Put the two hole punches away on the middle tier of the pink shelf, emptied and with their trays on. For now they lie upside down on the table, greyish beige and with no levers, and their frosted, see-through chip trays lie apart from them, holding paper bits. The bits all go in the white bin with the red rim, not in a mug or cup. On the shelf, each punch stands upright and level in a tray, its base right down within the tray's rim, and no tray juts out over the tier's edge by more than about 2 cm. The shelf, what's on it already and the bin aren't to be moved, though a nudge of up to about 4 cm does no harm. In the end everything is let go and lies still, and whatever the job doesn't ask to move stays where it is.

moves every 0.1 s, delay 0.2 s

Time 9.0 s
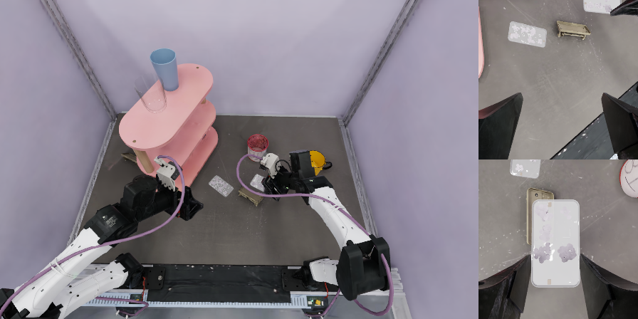C558 R529706355439569540551496586054 L463683329563550559577466446088

R513472563501483497490
R516481563500485497490
R516496556500488497490
R516506550499490497490
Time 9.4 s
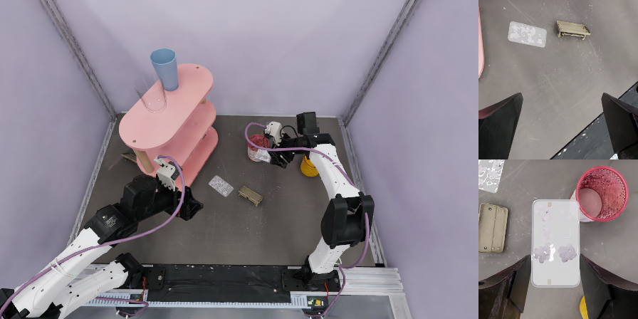C558 R534696381438570534539490591054 L463683329563550559577466446088

R512509535499492498490
R508505527499494499490
R505500515500495500490
R504494510501496500490
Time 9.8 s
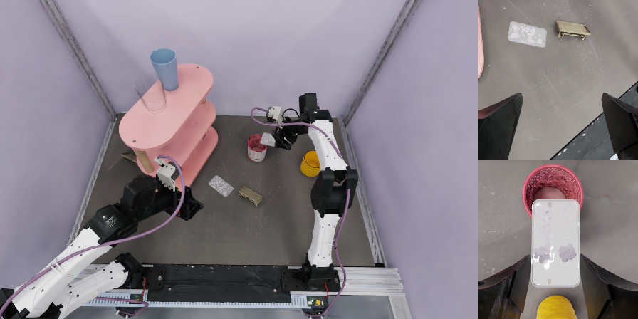C558 R539701400439573530533489594054 L463683329563550559577466446088

R501488504504495491490
R498484502507494482490
R495481500510492473490
R491482498512491468490
